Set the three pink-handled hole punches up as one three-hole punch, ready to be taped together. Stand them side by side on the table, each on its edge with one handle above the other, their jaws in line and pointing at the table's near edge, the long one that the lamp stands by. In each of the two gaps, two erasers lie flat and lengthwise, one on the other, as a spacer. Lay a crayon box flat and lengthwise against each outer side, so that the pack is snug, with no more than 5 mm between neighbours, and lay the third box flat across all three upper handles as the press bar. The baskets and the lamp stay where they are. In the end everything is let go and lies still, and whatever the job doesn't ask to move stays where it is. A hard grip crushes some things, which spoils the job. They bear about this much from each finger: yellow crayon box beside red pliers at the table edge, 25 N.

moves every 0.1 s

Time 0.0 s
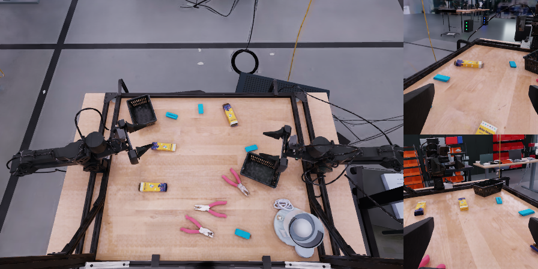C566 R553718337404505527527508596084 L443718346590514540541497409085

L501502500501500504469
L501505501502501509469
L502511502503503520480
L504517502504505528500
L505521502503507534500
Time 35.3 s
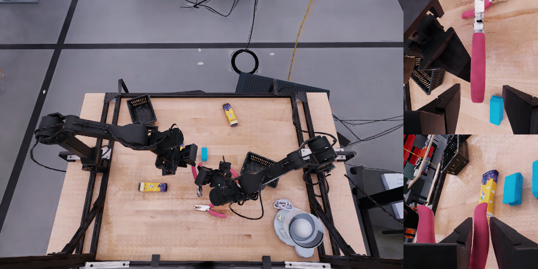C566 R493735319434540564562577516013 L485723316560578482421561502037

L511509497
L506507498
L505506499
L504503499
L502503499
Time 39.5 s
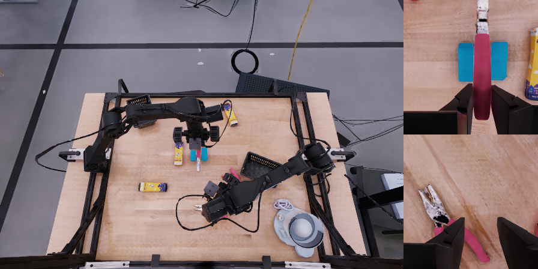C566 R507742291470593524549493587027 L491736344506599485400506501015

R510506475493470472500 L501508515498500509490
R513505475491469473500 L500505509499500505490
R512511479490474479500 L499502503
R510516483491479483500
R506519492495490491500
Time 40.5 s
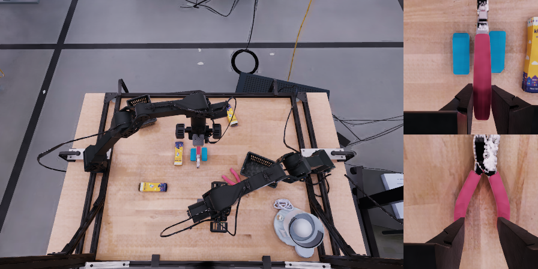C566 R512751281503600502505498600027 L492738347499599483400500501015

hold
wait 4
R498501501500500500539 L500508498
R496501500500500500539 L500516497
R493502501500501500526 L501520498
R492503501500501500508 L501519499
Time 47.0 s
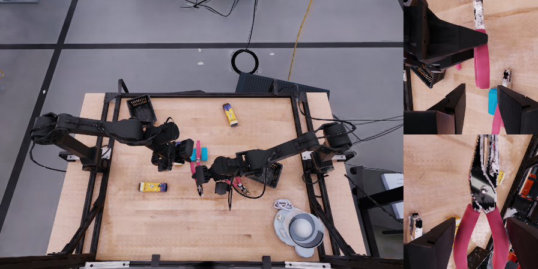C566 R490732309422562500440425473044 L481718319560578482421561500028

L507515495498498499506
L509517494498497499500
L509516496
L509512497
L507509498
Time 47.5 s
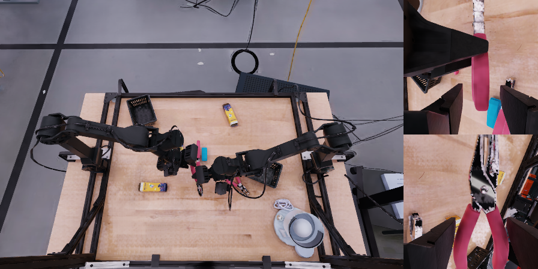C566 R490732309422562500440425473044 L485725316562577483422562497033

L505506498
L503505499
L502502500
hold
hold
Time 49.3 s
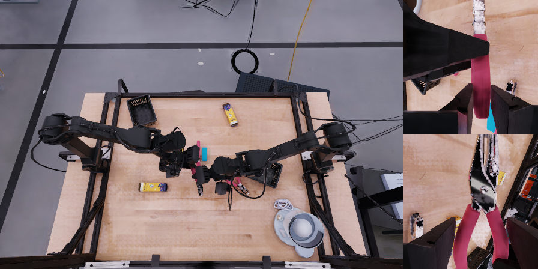C566 R490732309422562500440425473044 L486727316562577483422562497015

hold
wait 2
R499500499500500500519
R499500499500500500519
R500499500500500500516
hold
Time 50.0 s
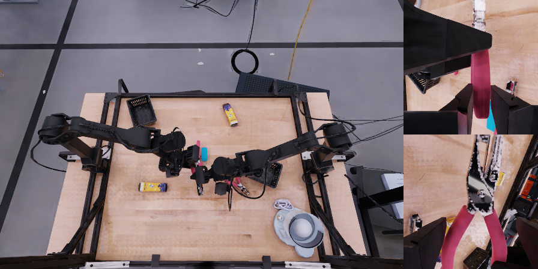C566 R490732309422562500440425473061 L486727316562577483422562497015

hold
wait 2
R506496500
R511492498
R522487505496505498500
R532485511492510496500
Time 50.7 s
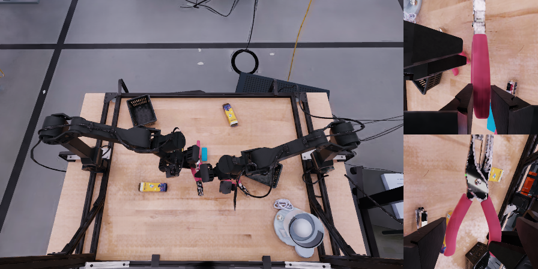C566 R496727310422563502438424478061 L486727316562577483422562497015

R527496526484520492500
R518507537479526490500
R513513542477530490500
R512514540478531491500
R512515539479532491500 L499501503500500502490
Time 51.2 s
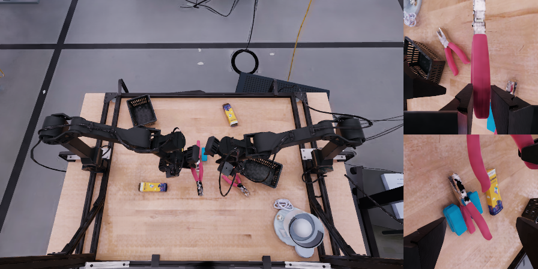C566 R504730329437576514431437535061 L486727316562577483422562497015

R513514538479532492500 L498503506501500504490
R515514537480533493500 L495507514503500508490
R516513536480534493500 L491511521504500512490
R518511534481534494500 L487513527504499516490
R519511533482534494500 L485513528504500518490
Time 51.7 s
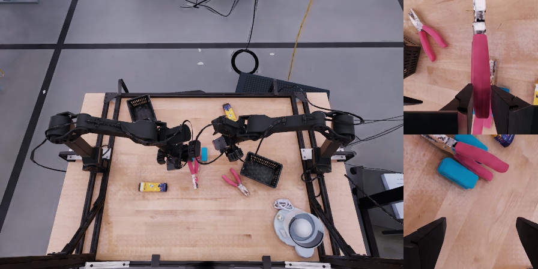C566 R512736348457588519463464586061 L482731325546588487411546498015

R520510532483535494500 L487511529502501519490
R520509531484535494500 L490509531501500520490
R520507529485536495500 L496509531500501520490
R520507528486536495500 L501508532499501520490
R519507527486537495500 L502508528498501518490
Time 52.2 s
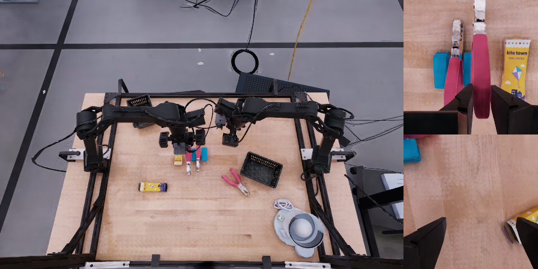C566 R522739363477596517521488597061 L479736341513598487401513500015

R518506527487536495500 L500508524497501515490
R516504528487537494500 L500505516497501510490
R515504528488537494500 L499503510498500506490
R510504531489537494500 L499501504
R505505534490537494500
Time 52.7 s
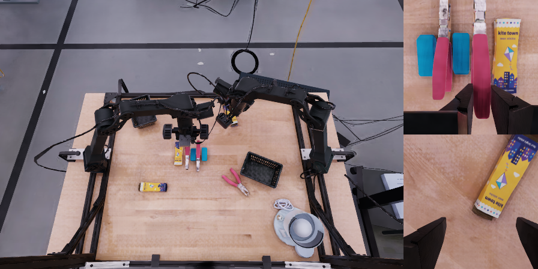C566 R529741379496600507576498565061 L479738347500599483400500501015

R501506533491532495500
R501506529493528495500
R500505519495518496500
R500504511497511498500
R500503504498505499500
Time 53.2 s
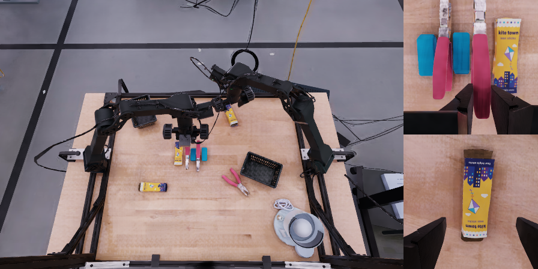C566 R530743390504600499594497534061 L479738347500599483400500501015

hold
hold
hold
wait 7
L499509500
L499517502501500500490
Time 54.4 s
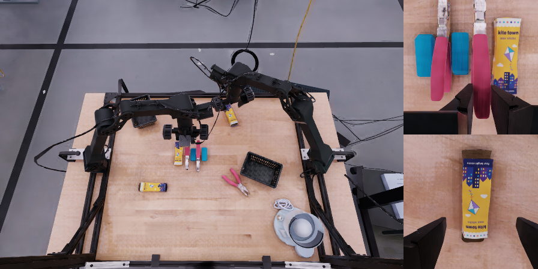C566 R530744390504600499595497533061 L479740347499599483400500501015

L499517501
L500515501
L500511501
L501508500
L502505500
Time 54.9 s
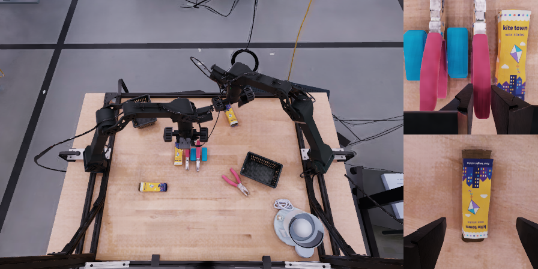C566 R530744390504600498594497533061 L479746347500599484400500501015

L503502500
L505501500
L506500500
L503502500
L502503500
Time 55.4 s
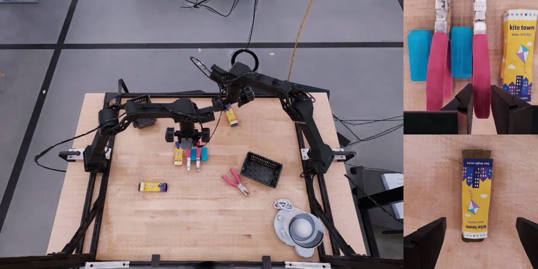C566 R530744390504600498594497533061 L481746347500599484400500501015

L500503500
L500503501
L500503500
L500502500
L499502500
L500503500
L500502500
L499502500
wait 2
L500503500
R500500500500500500492 L500502500500500501514
R500500500500499500492 L500502500500500500514
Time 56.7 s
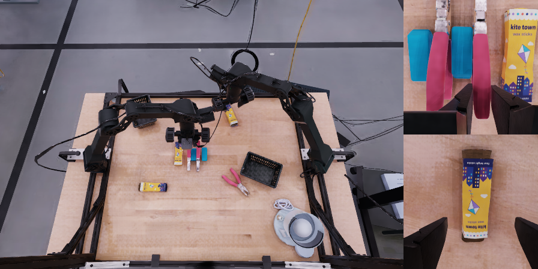C566 R530744390504600498594497533057 L481747347500599484400500501020

R500500500500500500495 L500502500500500500512
hold
hold
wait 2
L500492500
R500502500 L500486500
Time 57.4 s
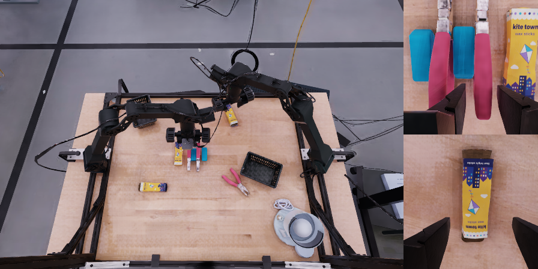C566 R530744390504600498594497533054 L481745347500599484400500501027

R500508501 L500482500
R500513501 L501482500
R501515500 L511478493500494499500
R500514500 L522473487499487499500
R500510500 L537486475498478498500
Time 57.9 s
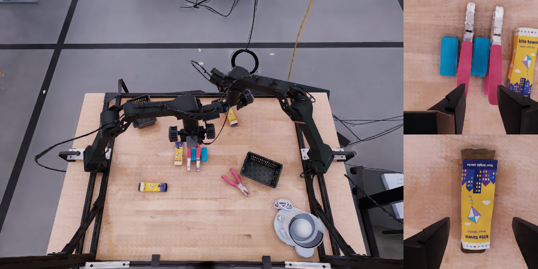C566 R530750390504600498594497533054 L487735344503599484401501489027

R500506499 L548502468496472496500
R500503500 L549512461494470497500
L548513459493471497500
L543515456492472498500
L541517454490473498500
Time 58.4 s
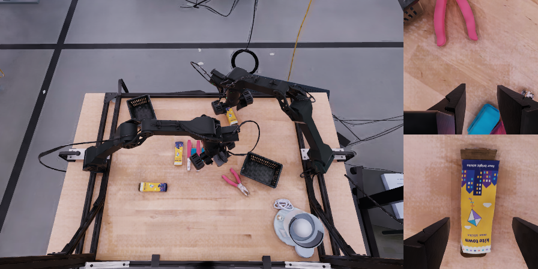C566 R530751390504600498594497533054 L510741323517597480419502442027

L532521461492479499500
L524523470494485500500
L514519483497493500500
L507516493
L503507499
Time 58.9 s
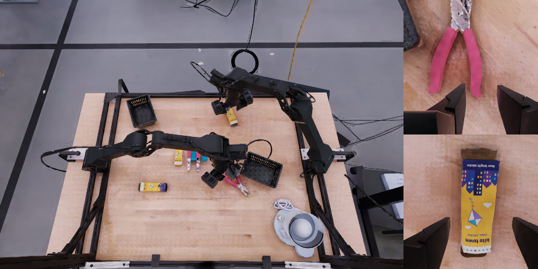C566 R530751390504600498594497533054 L518750313521595478431498428027

L501503501
hold
hold
hold
hold
R499507501 L503507499500502500500
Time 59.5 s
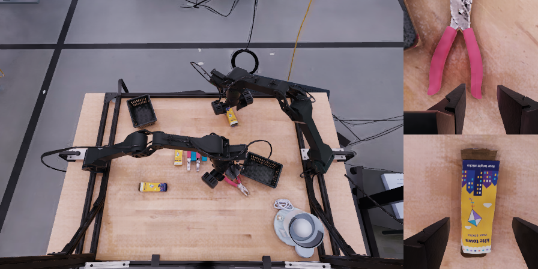C566 R529751390504600498594497533054 L519751313521595478430498428027

R498514501500502500500 L506514499
R499516501 L506515497
R499514500 L505513497
R500509500 L503508497
R500508499 L502506498
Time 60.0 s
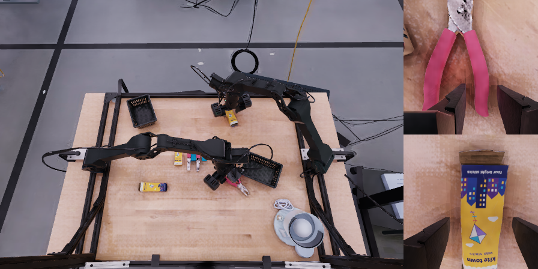C566 R529757390504600499595497531054 L521757312520595477429498430027

R500504499 L500504499
hold
hold
hold
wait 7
R500500500500500500494
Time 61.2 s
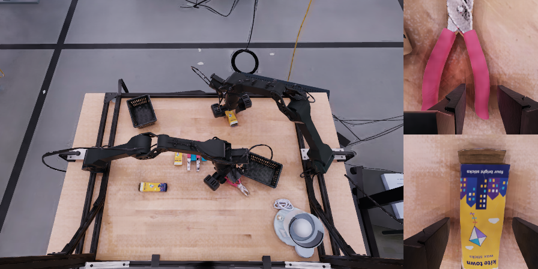C566 R529758390504600498595497531053 L521758312521595477429498430027

R500500500500500500494
R500500501500500500488
R500500500500500500488
R500500500500500500488
R500500501500500500488
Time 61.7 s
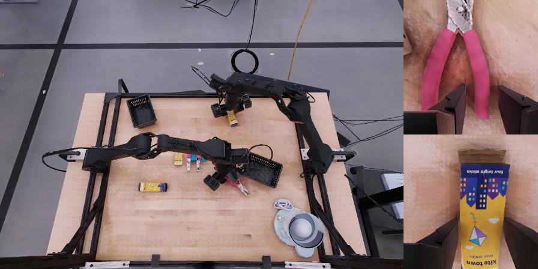C566 R529758390504600498595497531035 L521758312520595477429498430027

R500500500500500500488
R500500500500500500488
R500500500500500500490
R500500500500500500494
R500500500500500500494
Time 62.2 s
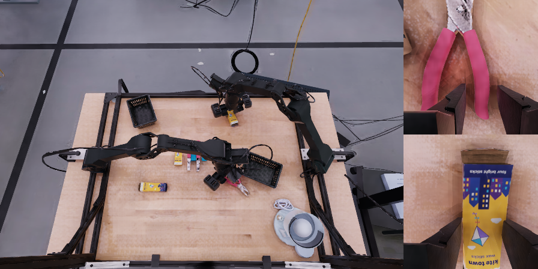C566 R529758390504600498595497531032 L521758312520595477429498430027

R500500500500500500494
R500500500500500500504
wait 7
L500500500500501500472
L500500499500501500472
L500500500500500500484
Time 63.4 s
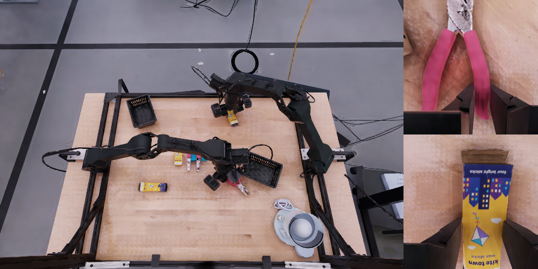C566 R529758390504600498595497531032 L521758312520595477429498430013

L501499500500500500488
L500500500500500500488
L500500500500500500488
R500494500 L498494499
R499488501 L497485499
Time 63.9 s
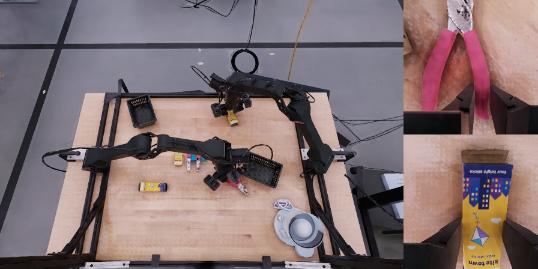C566 R529757390504600499595497531032 L520757311520595477429498430013

R497475498 L491468498500501499490
R496464495500501501500 L486455497500502497490
R489469478500505501500 L474455499502513489490
R483479462500508500500 L463463501504523482490
R480492453500509500500 L464473501507528477490
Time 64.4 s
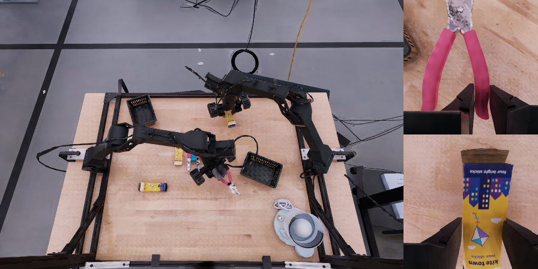C566 R524745380504600499597496525032 L509738311531592475416513447013

R483497453500509500500 L469479501509529476490
R485501452500510500500 L473483499510528475490
R486501451500510500500 L474486498511528475490
R489502449500510500500 L473487499513526475490
R492502450500510500500 L472489499515525475490
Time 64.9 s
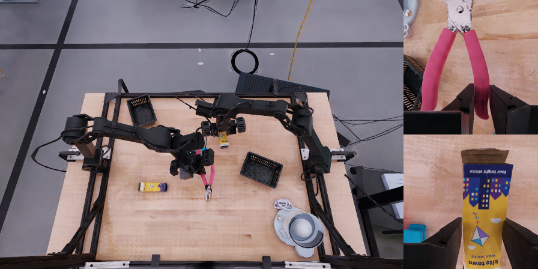C566 R518745355505600499600495508032 L494730311554578469417555495013

R495502456500508500500 L474492499514521478490
R497501462500507500500 L476495498512518481490
R499501475500505500500 L484497499508512487490
R499500484500503501500 L490498499505508492490
R499500494 L496498500502503496490
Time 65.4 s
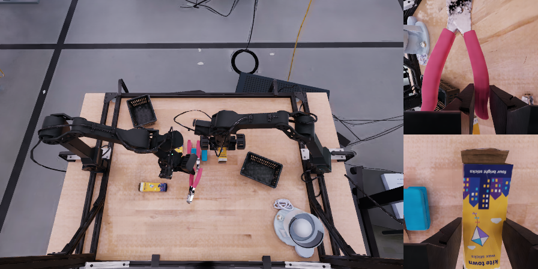C566 R517745341505600499600495499032 L486728310564569466435572523013

hold
hold
hold
hold
R498505499
R496511500
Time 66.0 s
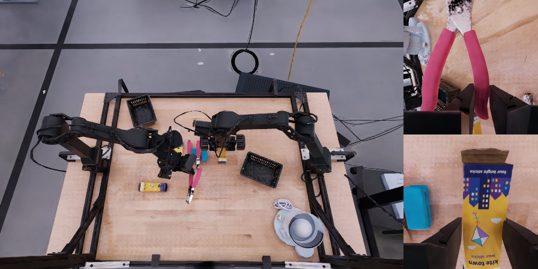C566 R516746341504600500600496499032 L485728311564568466435573523013

R494519500
R493524500
R495521499
R498516499
R499511499
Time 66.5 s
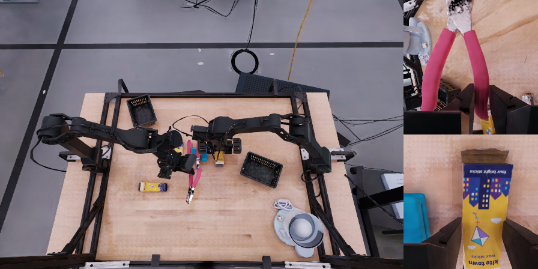C566 R514755341504600500600496499032 L486728311565568466435573523013

R499508500
R500505500
R501505500
R501503500
hold
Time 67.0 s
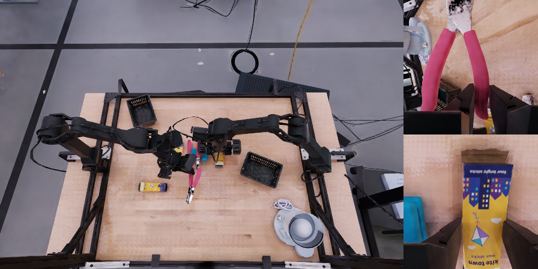C566 R514758341504600500600496499032 L486728311565568466435573523013

hold
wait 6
R500500499500500500515
R500500500500500500515
R500500500500500500511
hold
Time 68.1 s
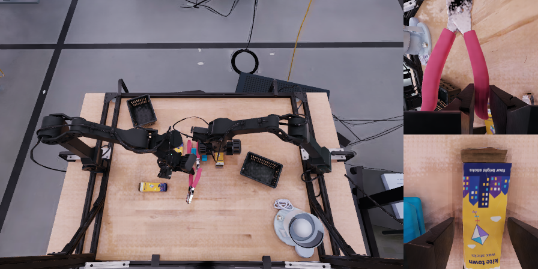C566 R514758341504600500600496499046 L486728311565568466435573523013

hold
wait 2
R500493500 L502502502
R499484500 L503504504500499499490
R499472498500492502500 L506509509498498498490
R500462495500483504500 L507513513497498497490
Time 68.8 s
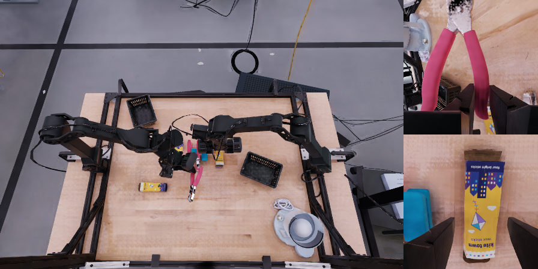C566 R514750340503600500600497505046 L487730313567566466437574521013

R499467492501471507500 L507514514497498497490
R500477491501463508500 L506513514498498497490
R501486490502460509500 L504509510498498498490
R500488491503460510500 L502507507
R500490490505461509500 L501503502
